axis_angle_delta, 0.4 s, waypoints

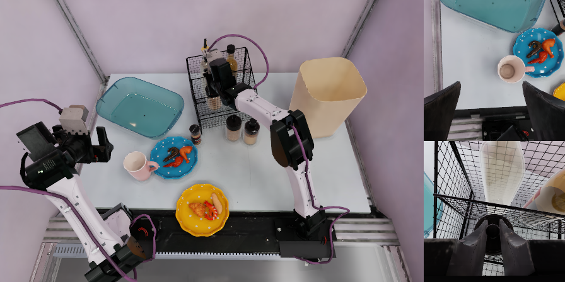R 533 17 181, 84 34 -43, 39 -92 2, 15. L 186 354 290, 81 -7 -58, -8 -100 1, 86. Camera -198 -23 943, 52 4 -86, 1 -100 -4

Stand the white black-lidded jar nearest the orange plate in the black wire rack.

right position: -0.4 0.1 0.2; rotation: 0.61 -0.79 0.00 3.5; gripper: 0.0
left position: 0.0 0.0 0.0; rotation: -0.45 0.46 -0.77 0.1
